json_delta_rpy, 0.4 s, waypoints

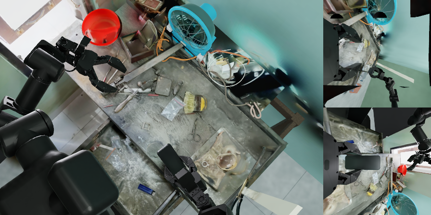R 308 -88 128, 4 68 -73, 100 -2 3, 61. L 343 277 207, 43 -84 -33, -83 -51 22, 86. Camera 209 -128 1395, 15 19 -97, 78 -63 0

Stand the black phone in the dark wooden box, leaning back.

{"right": {"position": {"x": -5.2, "y": 101.8, "z": 39.6}, "rotation": {"roll": 25.5, "pitch": 9.8, "yaw": -1.4}, "grip": 0.18}, "left": {"position": {"x": -19.7, "y": -104.0, "z": 16.8}, "rotation": {"roll": -10.3, "pitch": -3.3, "yaw": -20.2}, "grip": 0.80}}
